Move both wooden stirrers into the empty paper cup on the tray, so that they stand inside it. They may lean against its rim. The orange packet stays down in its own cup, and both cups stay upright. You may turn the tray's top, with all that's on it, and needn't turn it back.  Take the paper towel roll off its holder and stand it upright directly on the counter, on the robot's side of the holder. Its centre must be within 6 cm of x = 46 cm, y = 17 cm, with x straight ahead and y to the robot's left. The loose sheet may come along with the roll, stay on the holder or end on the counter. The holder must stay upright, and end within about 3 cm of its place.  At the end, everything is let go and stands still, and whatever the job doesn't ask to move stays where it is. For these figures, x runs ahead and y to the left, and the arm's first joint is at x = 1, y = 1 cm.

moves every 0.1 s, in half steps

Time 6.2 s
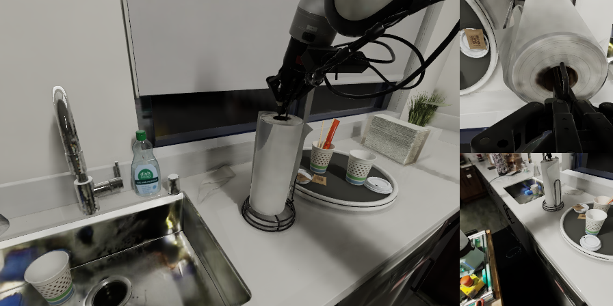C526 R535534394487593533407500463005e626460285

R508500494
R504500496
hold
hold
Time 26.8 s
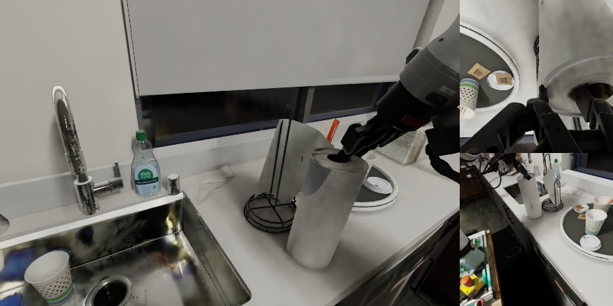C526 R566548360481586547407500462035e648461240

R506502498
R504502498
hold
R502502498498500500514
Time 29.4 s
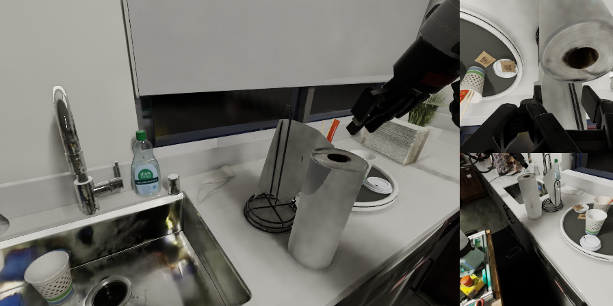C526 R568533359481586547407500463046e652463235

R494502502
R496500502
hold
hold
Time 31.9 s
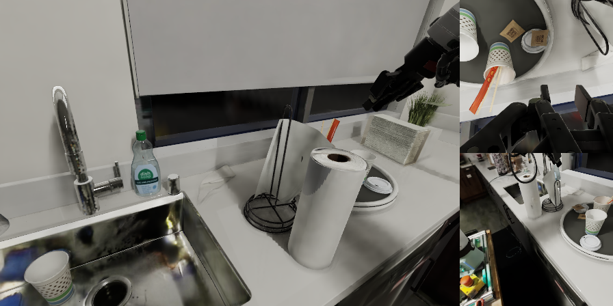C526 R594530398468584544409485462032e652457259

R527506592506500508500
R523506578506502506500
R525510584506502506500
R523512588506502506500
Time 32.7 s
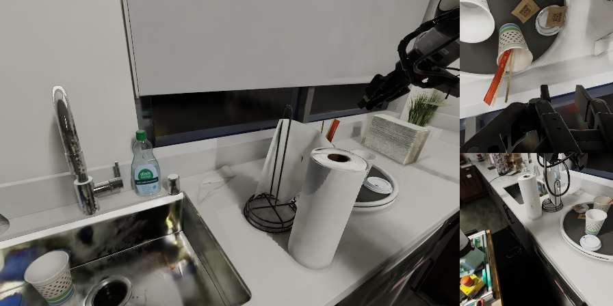C526 R602534419462581545410479462032e646457276

R531516596504502504500
R527514578
R527516580502502502500
R527516584502502504500
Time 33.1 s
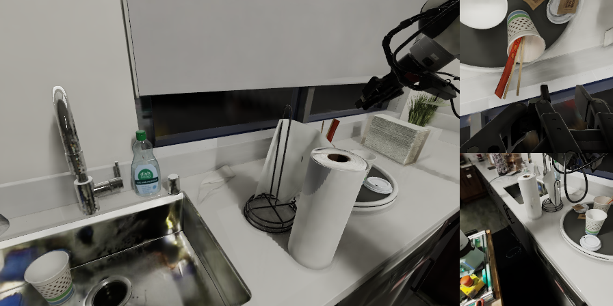C526 R606536430460579546410477462032e640459285

R529516590
R529516578500502502500
R530516572500502502500
R528516564
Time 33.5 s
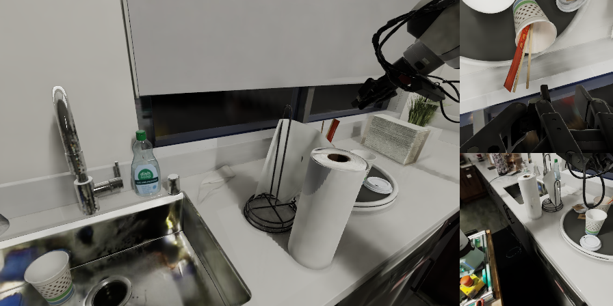C526 R608538438458578546411475462032e635461293

R528512556
R526512550500502502500
R522510542
R520508536
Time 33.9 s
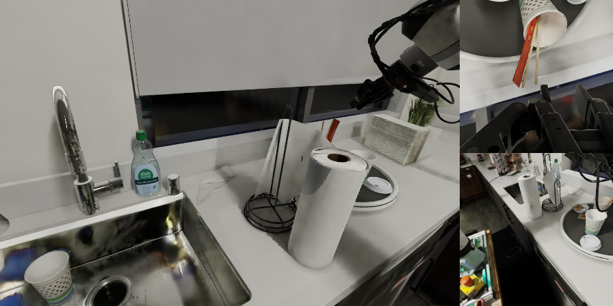C526 R611540445457577546411474462032e632464299

R520506530
R520506528
R520506526500502502500
R520506526
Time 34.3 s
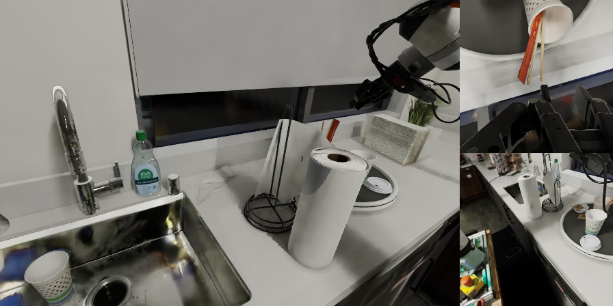C526 R612541449456577546412473462032e630466303

R518506520
R516504514
R512504508
R510502506
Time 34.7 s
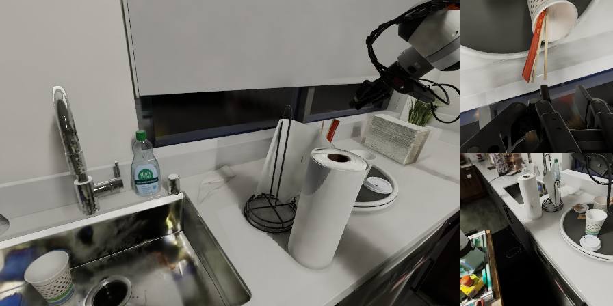C526 R613541451457577546412473462032e630467304

R508502504
R506502502
hold
hold
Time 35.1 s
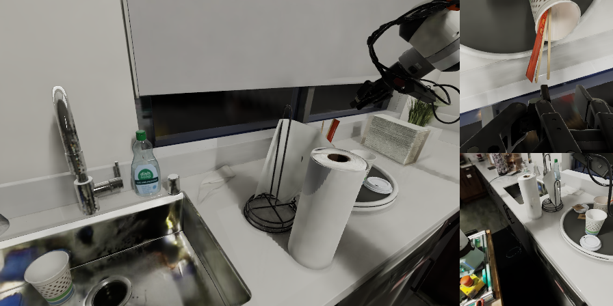C526 R614541451457577547411473462032e630467305

hold
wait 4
R494526508500498502500
R486554516
R484570520498496502500
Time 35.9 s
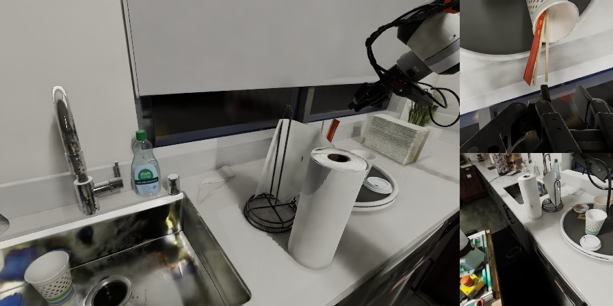C526 R612545451455576546412471462032e630468307

R482584528498496502500
R482588536
R484574536500496500500
R480558546
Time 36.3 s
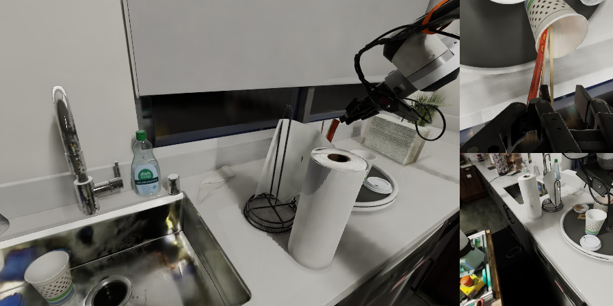C526 R609557455453577544414469461032e627473313

R474542556
R472524560
R472516562
R476510556
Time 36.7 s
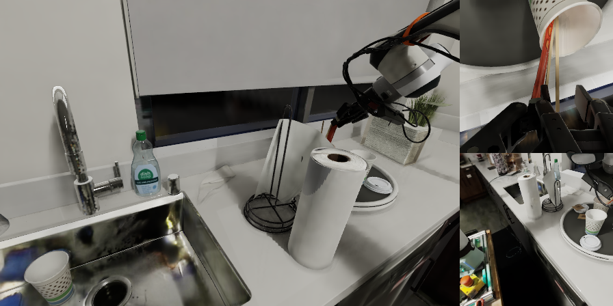C526 R605562462453576544414470459032e625479320

R480508550
R478506544
R474504538
R472502534
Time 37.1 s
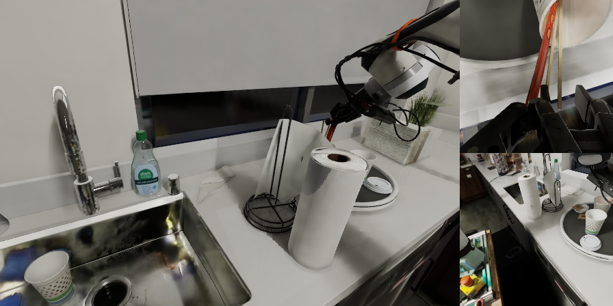C526 R603563467453576544414471459032e623483324

R474502528
R478502524
R486502516
R488500514
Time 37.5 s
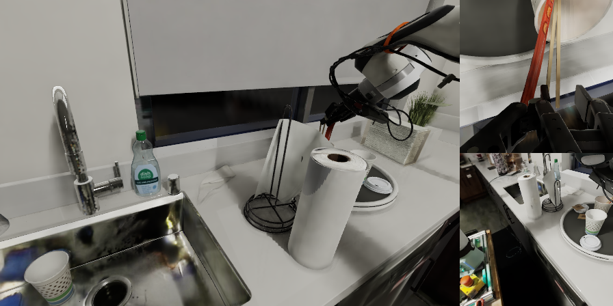C526 R599564470452576544414470459032e622486326

R488500514
R486500514
R484500514
R488502510
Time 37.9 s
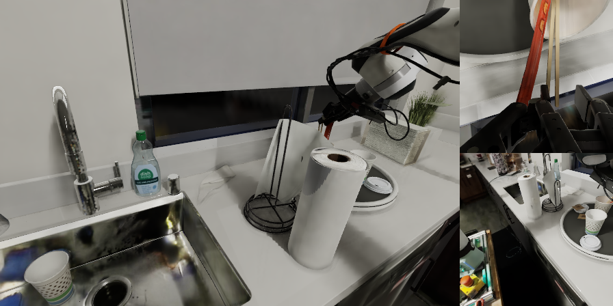C526 R597564472452576544414470459032e622488327

R494500508
R498500504
hold
hold
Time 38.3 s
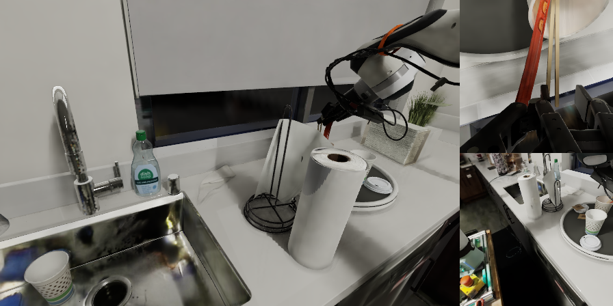C526 R597564472452576545414470459032e621488328

hold
hold
hold
hold
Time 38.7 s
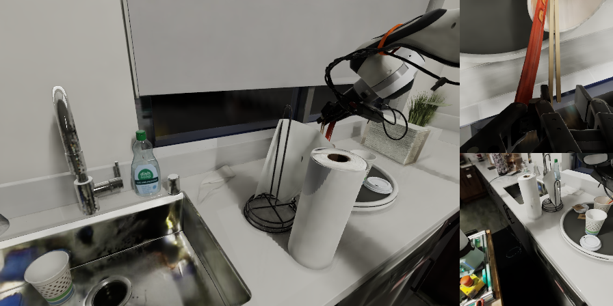C526 R596564472453576544414470460032e621489328

hold
hold
hold
hold
hold
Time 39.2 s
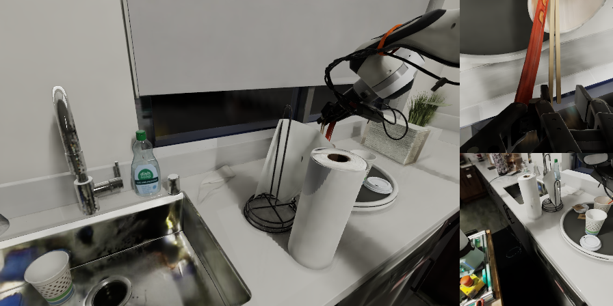C526 R596564472453577544413470460032e621489328

R500500500500500502468
R500500500500500502468
R500500500500500502471
R500498500500500502481
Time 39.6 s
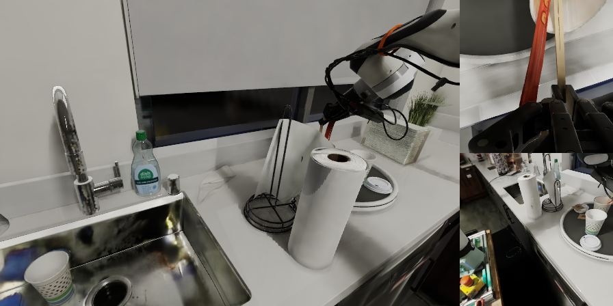C526 R597564472453577544414470460009e621489328

R498498500500500500490
R498498500502500500491
R498498500502500500492
R498500500500500500495
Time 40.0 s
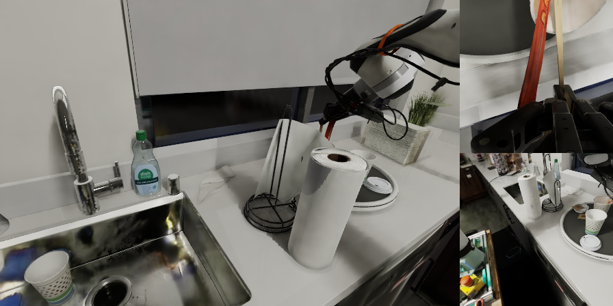C526 R596564472453576544414469460005e621489328

R500500500502500500495
R500500500502500500495
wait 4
R506476506
R510452512
R514420512
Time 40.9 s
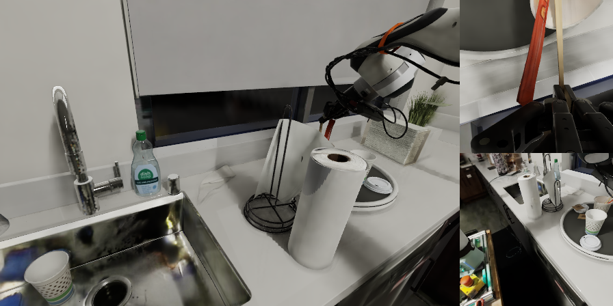C526 R597561474452576545414470459005e622488328

R518396506
R518380494
R518372484494500500495
R518370480492500500495
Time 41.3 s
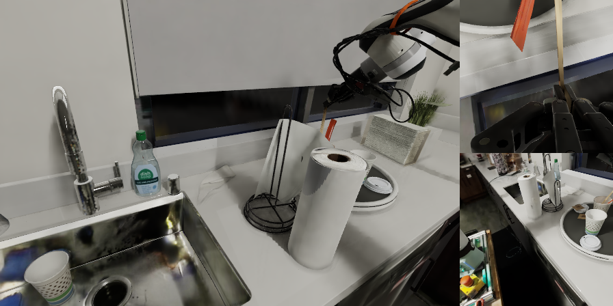C526 R598544475452574547414470459005e624485326

R518372478492500498495
R516414480492500498495
R512454484492502498495
R508490488492502498495
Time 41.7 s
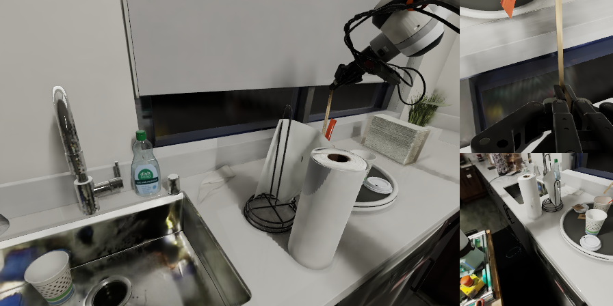C526 R599530474451574546415469458005e626482324

R508506490492502496495
R508508490492502496495
R508508490492502496495
R506504492494502496495
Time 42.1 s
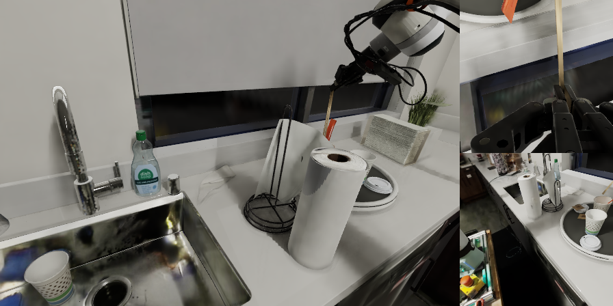C526 R600531473452575545414469459005e626482324

R504502496
hold
hold
hold
